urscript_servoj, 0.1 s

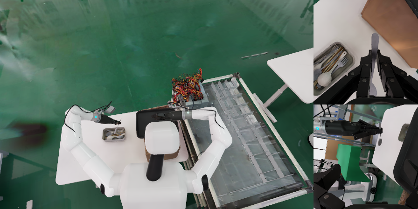R joints 99 -49 -75 45 -27 -79 70, 466 7 468, 11 95 -29, 27 -31 -91, 97. L joints -124 44 107 -33 48 84 -41, 498 282 332, 23 -47 -85, -59 -76 26, 7. Camera -107 -27 1581, 52 0 -85, -3 -100 -2
servoj([1.7354, -0.8632, -1.3085, 0.7927, -0.4789, -1.3756, 1.2226]) # right
rq_move(0) # right
servoj([-2.1714, 0.7654, 1.8652, -0.5727, 0.8311, 1.4640, -0.7090]) # left
rq_move(235) # left

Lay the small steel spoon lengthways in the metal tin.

servoj([-2.1520, 0.8070, 1.8951, -0.5892, 0.9000, 1.4140, -0.6160]) # left
rq_move(255) # left
